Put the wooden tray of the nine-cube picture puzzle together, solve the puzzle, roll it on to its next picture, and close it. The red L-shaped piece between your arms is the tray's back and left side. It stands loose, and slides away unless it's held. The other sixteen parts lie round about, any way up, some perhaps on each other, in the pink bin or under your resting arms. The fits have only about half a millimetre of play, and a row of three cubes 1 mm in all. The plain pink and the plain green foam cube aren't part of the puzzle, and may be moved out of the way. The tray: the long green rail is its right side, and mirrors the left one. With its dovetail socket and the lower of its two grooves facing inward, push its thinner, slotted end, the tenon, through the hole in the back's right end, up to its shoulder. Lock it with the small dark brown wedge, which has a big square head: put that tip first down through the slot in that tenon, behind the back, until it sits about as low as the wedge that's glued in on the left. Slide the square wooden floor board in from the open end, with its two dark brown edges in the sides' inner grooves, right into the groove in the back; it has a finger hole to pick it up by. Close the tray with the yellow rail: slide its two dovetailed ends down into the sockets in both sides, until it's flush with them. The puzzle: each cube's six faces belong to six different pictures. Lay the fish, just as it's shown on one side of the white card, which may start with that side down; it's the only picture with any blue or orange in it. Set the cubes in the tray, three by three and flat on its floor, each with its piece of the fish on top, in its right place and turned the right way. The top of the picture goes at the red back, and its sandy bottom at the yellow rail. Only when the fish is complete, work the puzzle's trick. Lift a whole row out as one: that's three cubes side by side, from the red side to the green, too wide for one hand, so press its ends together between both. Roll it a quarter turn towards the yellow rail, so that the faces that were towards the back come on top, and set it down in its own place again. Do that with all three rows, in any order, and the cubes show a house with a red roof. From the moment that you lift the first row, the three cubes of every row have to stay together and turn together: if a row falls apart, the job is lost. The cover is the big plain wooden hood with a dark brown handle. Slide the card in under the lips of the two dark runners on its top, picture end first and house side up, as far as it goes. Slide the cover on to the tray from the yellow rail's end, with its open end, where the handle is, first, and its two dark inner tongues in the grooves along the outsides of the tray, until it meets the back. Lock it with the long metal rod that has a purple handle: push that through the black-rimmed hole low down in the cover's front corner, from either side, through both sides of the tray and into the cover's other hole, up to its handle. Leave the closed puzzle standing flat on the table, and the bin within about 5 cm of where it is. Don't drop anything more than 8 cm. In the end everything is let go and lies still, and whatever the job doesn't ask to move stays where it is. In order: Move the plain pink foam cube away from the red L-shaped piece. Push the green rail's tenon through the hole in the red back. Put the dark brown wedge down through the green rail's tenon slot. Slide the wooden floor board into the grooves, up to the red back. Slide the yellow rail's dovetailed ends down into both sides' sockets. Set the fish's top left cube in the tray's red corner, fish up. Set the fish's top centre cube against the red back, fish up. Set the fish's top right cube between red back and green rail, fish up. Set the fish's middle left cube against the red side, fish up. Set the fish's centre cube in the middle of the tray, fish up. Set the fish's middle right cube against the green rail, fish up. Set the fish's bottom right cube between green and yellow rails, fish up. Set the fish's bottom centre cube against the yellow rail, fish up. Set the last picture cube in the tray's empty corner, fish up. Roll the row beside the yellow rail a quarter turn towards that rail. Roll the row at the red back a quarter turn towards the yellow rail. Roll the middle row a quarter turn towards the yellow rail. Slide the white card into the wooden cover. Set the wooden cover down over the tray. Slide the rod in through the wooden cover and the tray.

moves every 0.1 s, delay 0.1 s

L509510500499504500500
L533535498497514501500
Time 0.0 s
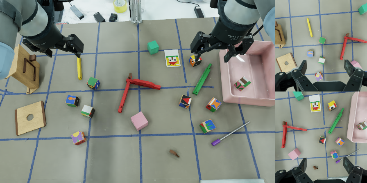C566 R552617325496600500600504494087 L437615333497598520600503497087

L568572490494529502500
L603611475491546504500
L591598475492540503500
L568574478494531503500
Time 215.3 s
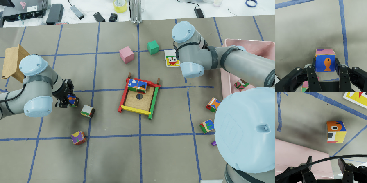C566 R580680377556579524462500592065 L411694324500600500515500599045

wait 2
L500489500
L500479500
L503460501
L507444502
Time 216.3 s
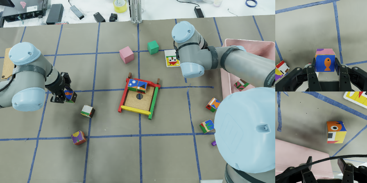C566 R580680377556579524462500592065 L415675325501600500515500599045

L512474501
L506487501
L503493501
L502497501
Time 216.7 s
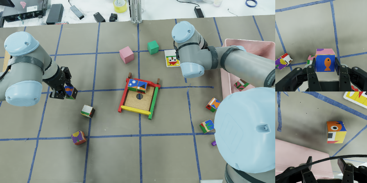C566 R580680377556579524462500592065 L418669325501600500515500599045

L501498501
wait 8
L508500505
L530500517500501500490
L564501532500502500490
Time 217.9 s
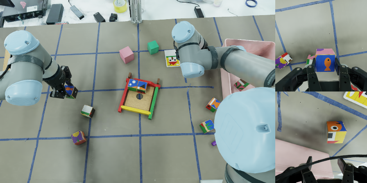C566 R580680377556579524462500592065 L419668326500600500515500599045

L606504545499504500490
L595505538499504500490
L628509538499505500490
L599509526500504500490
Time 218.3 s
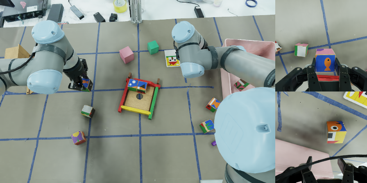C566 R580680377556579524462500592065 L444669337500600500519500598045

L631513522500504500490
L602512514500503500490
L631517507500504500490
L601514502500503500490
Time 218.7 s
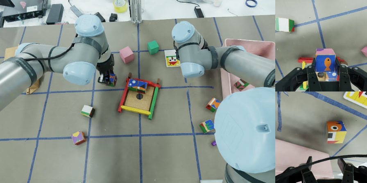C566 R580680377556579524462500592065 L469671341500600500521500598045

L621518493500504500490
L623520486499504500490
L598517486
L581515485
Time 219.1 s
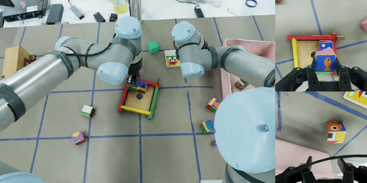C566 R580680377556579524462500592065 L497675340500600500524500597045

L551511489
L531507493
L516505496
L508503498
